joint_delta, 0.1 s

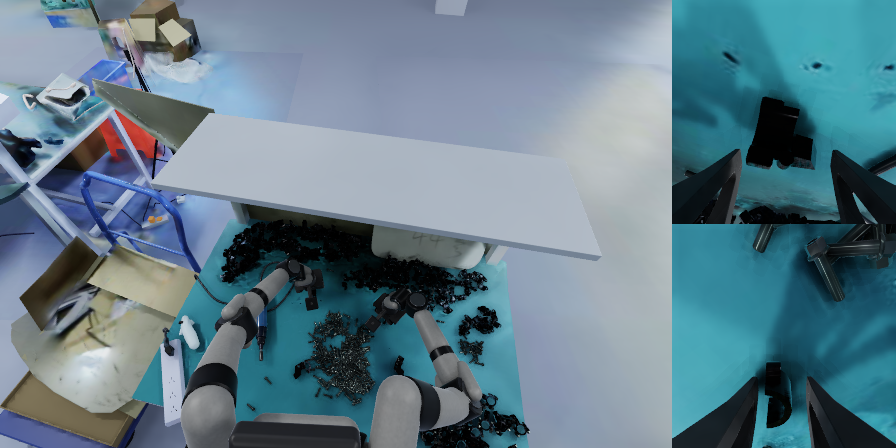R joints -18 42 -22 -95 -49 -30 -83, 461 -229 13, -1 1 -100, 68 73 0, 31. L joints -51 5 -53 -41 -76 -38 -41, 578 57 28, 28 -4 -96, -21 97 -10, 58. Camera -65 -52 1155, 65 2 -76, 4 -100 1

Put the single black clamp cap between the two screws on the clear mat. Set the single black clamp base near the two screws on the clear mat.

R496503496502495502507469 L506495505506494497505461
